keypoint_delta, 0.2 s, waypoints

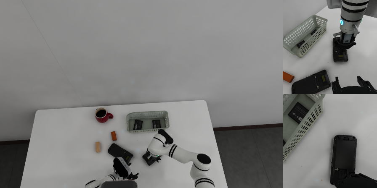R 72 1238 251, 0 100 0, 68 0 -73, 0. L -50 1175 170, 45 82 36, 62 0 -79, 61. Camera 1275, 0 87 49, 100 0 0

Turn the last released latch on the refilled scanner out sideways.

R504505498500500499500500499 L500500500503500497497500504
